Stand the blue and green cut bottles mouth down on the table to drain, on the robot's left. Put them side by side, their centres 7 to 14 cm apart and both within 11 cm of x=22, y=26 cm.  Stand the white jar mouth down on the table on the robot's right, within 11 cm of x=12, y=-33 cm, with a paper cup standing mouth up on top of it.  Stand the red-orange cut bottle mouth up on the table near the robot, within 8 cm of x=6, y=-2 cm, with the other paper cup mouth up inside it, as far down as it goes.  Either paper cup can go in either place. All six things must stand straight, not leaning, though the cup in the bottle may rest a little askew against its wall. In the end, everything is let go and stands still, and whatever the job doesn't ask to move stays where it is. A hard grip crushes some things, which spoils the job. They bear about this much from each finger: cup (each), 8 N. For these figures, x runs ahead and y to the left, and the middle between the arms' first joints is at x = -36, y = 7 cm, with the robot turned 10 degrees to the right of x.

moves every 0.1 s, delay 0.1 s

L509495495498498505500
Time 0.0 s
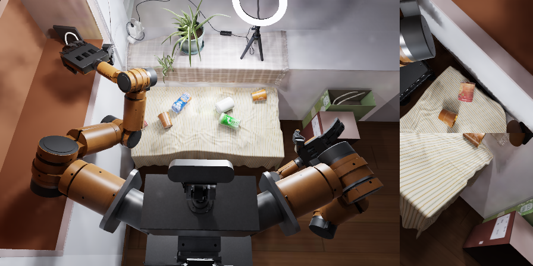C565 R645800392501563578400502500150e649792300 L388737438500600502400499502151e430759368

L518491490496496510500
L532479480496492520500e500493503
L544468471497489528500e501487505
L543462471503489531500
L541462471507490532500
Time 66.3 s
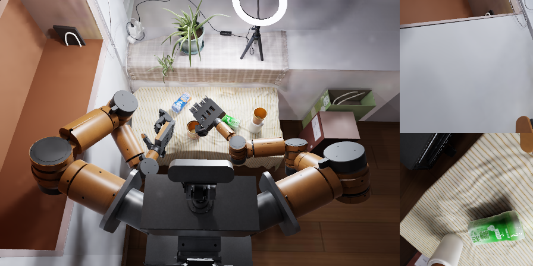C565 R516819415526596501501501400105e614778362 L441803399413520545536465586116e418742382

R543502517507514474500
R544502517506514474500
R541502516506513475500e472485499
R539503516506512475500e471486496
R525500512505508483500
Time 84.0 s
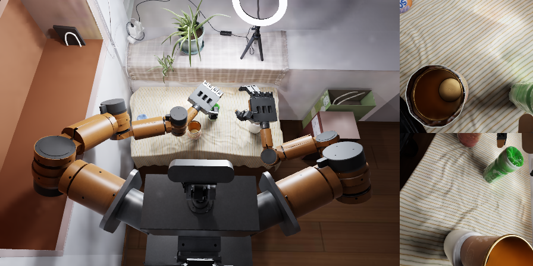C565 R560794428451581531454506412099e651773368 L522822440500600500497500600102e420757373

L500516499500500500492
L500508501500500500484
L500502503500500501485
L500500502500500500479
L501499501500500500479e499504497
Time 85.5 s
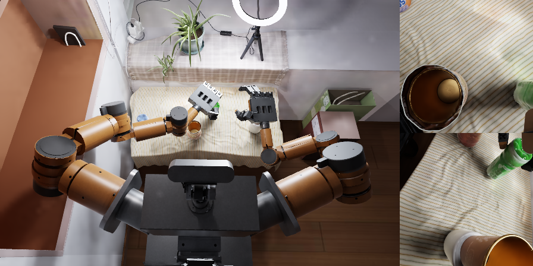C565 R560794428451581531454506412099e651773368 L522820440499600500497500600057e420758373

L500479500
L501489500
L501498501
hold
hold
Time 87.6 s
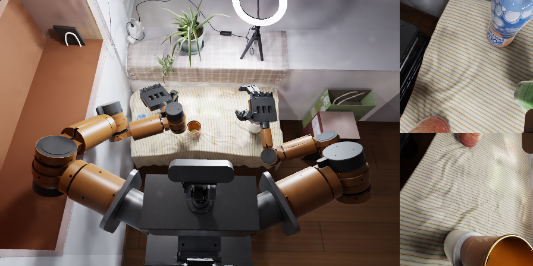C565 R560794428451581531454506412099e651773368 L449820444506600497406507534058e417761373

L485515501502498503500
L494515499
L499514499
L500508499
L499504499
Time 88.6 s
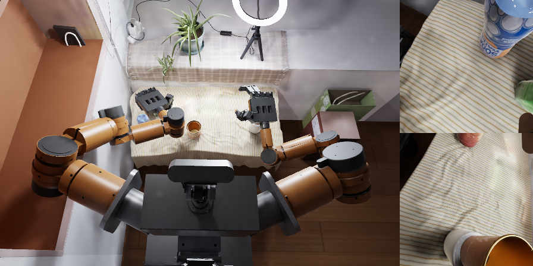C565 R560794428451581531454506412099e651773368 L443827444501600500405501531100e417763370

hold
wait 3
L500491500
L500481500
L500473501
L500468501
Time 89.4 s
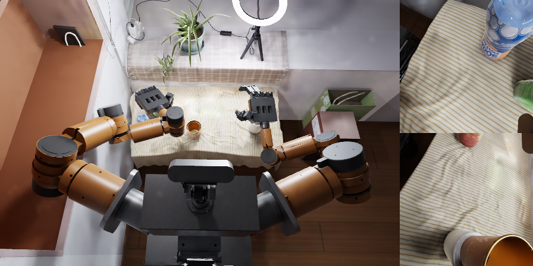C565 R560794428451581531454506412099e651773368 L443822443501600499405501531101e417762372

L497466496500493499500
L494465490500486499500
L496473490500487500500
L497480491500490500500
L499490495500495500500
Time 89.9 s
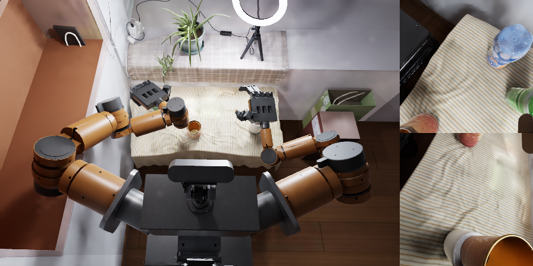C565 R560794428451581531454506412099e651773368 L441804439501600499401501512101e420755375

L500498500
hold
hold
hold
hold
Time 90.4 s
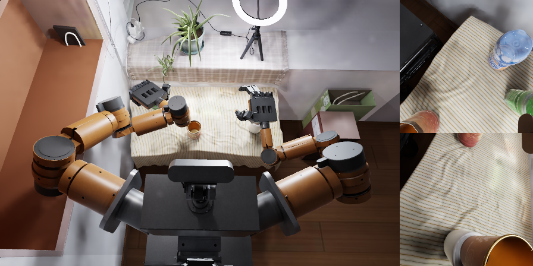C565 R560794428451581531454506412099e651773368 L441803439501600500401501511101e422753375

hold
hold
hold
hold
hold
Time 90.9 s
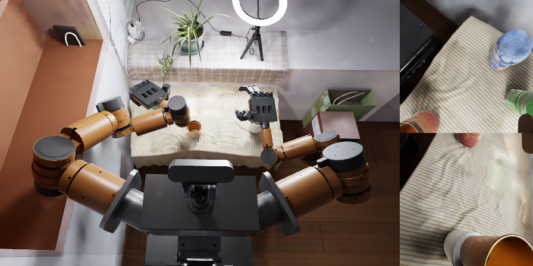C565 R560794428451581531454506412099e651773368 L441804439501600499401501511101e422753375

hold
hold
hold
hold
hold
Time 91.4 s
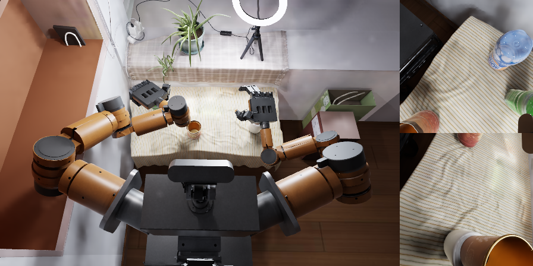C565 R560794428451581531454506412099e651773368 L441804439501600499401501511101e422753375

done
